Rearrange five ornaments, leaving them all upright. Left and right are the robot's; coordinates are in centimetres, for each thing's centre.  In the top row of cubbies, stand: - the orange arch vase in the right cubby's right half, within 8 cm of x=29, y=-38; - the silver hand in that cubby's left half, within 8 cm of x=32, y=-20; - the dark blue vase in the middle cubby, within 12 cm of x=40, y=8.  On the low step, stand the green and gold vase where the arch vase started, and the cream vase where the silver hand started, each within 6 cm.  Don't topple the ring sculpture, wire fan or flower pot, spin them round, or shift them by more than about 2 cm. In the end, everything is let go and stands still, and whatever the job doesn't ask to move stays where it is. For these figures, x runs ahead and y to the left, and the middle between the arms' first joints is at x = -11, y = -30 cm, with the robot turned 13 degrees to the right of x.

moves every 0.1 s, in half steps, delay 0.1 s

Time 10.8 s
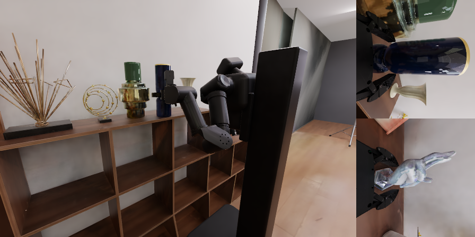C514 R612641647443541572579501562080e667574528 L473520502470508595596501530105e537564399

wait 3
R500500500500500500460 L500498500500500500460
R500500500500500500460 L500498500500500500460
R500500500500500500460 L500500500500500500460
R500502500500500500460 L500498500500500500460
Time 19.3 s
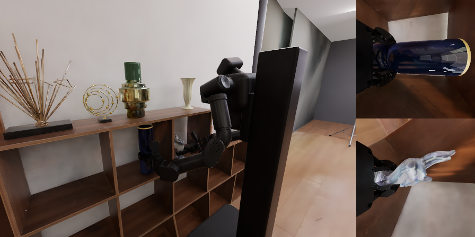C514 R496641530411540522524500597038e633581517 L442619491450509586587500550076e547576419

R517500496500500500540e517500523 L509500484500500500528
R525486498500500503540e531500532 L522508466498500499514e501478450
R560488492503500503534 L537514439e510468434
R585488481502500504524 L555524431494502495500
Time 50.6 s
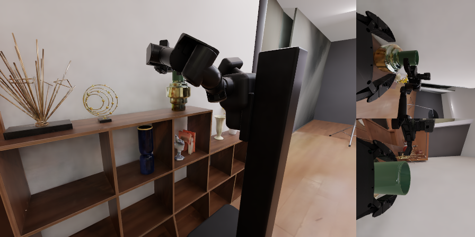C514 R490484546402503482482500598096e613528585 L490484514527518595596500473106e514488381

R500472500
R500460500
R502462501
R503464500499500507490
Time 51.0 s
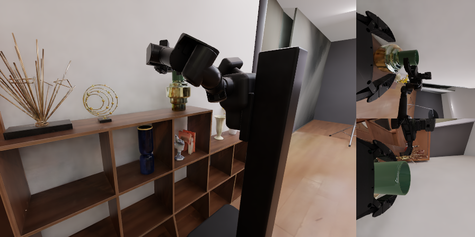C514 R489483546402507482482500598096e611526586 L490484514527518595596500473106e514488381

R504466501499500507490
R504466501499500507490
R504466501499502507490
R504466501499502507490
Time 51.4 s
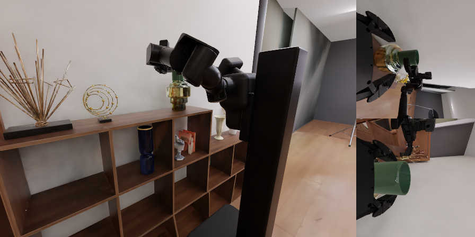C514 R489483546402506482482500598096e611525586 L490484514527518595596500473106e514488381

R503472500499500507490
R501484498
R500494500
hold
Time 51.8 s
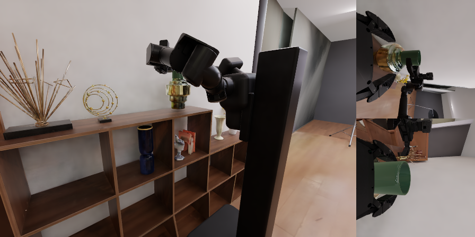C514 R490480546402504482482500598096e611525586 L490484514527518595596500473106e514488381

hold
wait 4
R518496513500502500490
R533492526500504500490
R565490557501510498490
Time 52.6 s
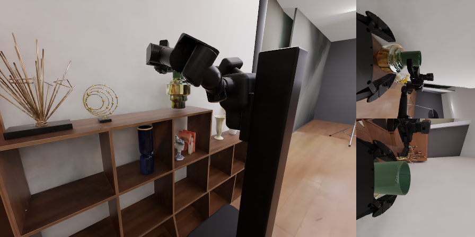C514 R493478547402503482482500598096e615525587 L490484514527518595596500473106e514488381

R588490579501514498490
R603486592501516498490
R609488597500516500490e597510508
R610494599500516500490e599516499
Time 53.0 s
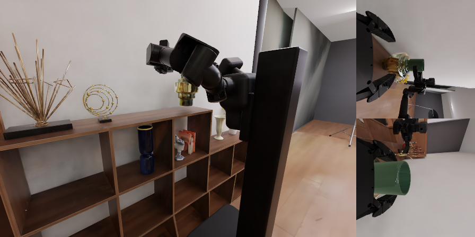C514 R513475563400503491491500600096e632525590 L490484514527518595596500473106e514488381

R610498602500518500490
R608506602501518498490
R608514605500518497490
R602530605498518496490e591532465
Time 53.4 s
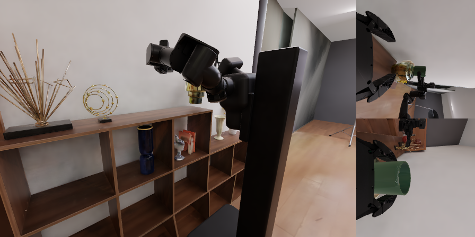C514 R535474582400503501501500600096e652529586 L490484514527518595596500473106e514488381

R599540608498520499490e577544458
R589570596498522499490
R580594585497522497490
R558626561495522496490
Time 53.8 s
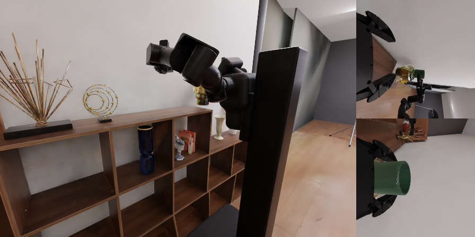C514 R553485602401502516516499599096e666541575 L490484514527518595596500473106e514488381

R543638542496522499490
R527650521494520498490
R516652509494518498490
R507652495497516497490
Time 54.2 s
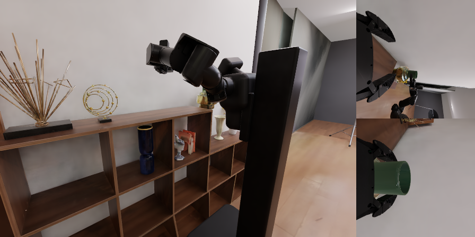C514 R560512611406502533533499594096e670560554 L490484514527518595596500473106e514488381

R498658487494514498490
R490662478493512499490
R487660475493512499490
R487660475491512498490
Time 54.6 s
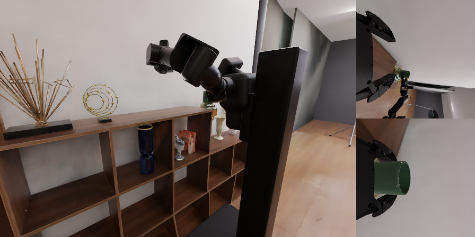C514 R562541612412502547547498588096e674569528 L490484514527518595596500473106e514488381

R487658475493510499490
R487650478494510500490
R487644481494508500490
R487610481494504500490
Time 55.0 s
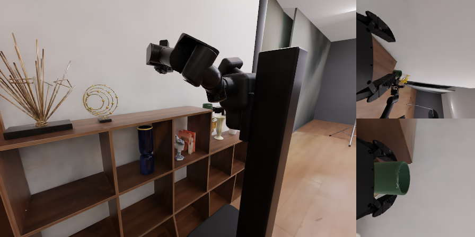C514 R562566611416503555555498584096e674570514 L490484514527518595596500473106e514488381

R490576484
R491540486e508496509
R491524489e512494516
R489510488
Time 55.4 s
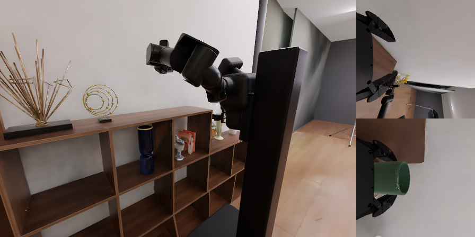C514 R562582610418504556557500582096e673571512 L490484514527518595596500473106e514488381

R488502489
R488502489
R491500489
R491500489
R491502489
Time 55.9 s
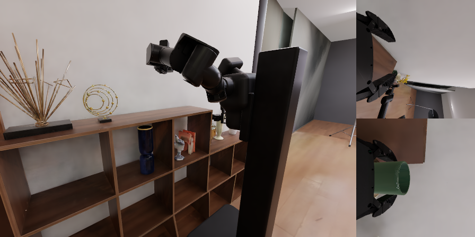C514 R561582610417503556556500583096e674571513 L490484514527518595596500473106e514488381

R492502491
R497500495
hold
hold
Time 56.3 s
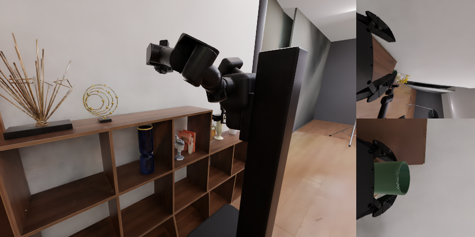C514 R560582609417504555555500583096e674571513 L490484514527518595596500473106e514488381

hold
R498500499500502500514
R498500499500502500510
R515500489500500500508
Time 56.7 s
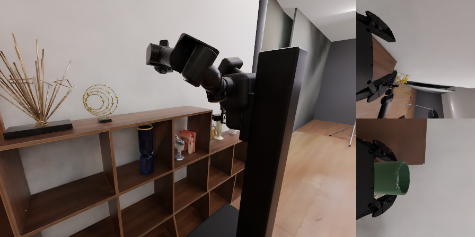C514 R560579609417501556556500583100e675570512 L490484514527518595596500473106e514488381

R533520481495500496505
R563520462e554460462
R584518446e566442446
R594524438497502495500
